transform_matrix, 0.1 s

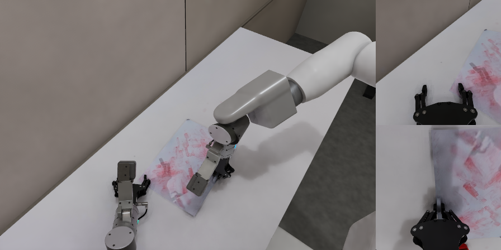R 412 -17 10, 0 0 -100, 99 11 0, 9. L 606 167 18, 64 -59 -49, -71 -70 -9, 72. Camera 257 313 727, 39 -47 -79, -77 -64 0
right matrix: -0.107 0.994 0.001 0.412 0.994 0.107 -0.005 -0.017 -0.005 0.000 -1.000 0.010; gripper: 0.009
left matrix: 0.291 -0.708 0.643 0.606 -0.406 -0.700 -0.587 0.167 0.866 -0.090 -0.492 0.018; gripper: 0.072

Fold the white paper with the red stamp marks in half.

right matrix: -0.106 0.994 -0.002 0.413 0.994 0.106 -0.003 -0.016 -0.003 -0.003 -1.000 0.022; gripper: 0.000
left matrix: 0.298 -0.709 0.640 0.604 -0.409 -0.700 -0.585 0.167 0.863 -0.087 -0.498 0.012
